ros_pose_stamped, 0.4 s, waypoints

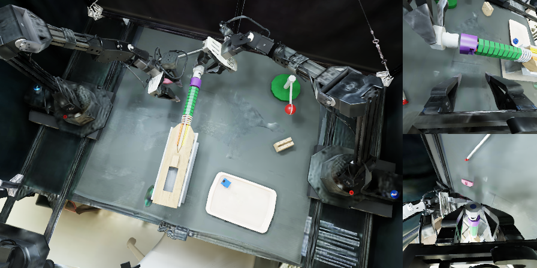R 230 85 118, -22 70 -68, 1 -69 -72, 35. L 142 139 75, -10 -73 -68, -96 -12 27, 60. Camera -204 -40 936, 24 7 -97, 26 -97 0
right_pose: {position: {x: 0.2305, y: 0.0847, z: 0.1185}, orientation: {x: -0.915, y: -0.047, z: 0.101, w: 0.388}}
right_gripper: {position: 0.0350}
left_pose: {position: {x: 0.1417, y: 0.1389, z: 0.0747}, orientation: {x: 0.720, y: -0.566, z: 0.202, w: 0.348}}
left_gripper: {position: 0.0602}

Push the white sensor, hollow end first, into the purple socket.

right_pose: {position: {x: 0.2297, y: 0.0842, z: 0.1157}, orientation: {x: -0.916, y: -0.046, z: 0.094, w: 0.388}}
right_gripper: {position: 0.0000}
left_pose: {position: {x: 0.1415, y: 0.1385, z: 0.0750}, orientation: {x: 0.719, y: -0.566, z: 0.202, w: 0.350}}
left_gripper: {position: 0.0605}
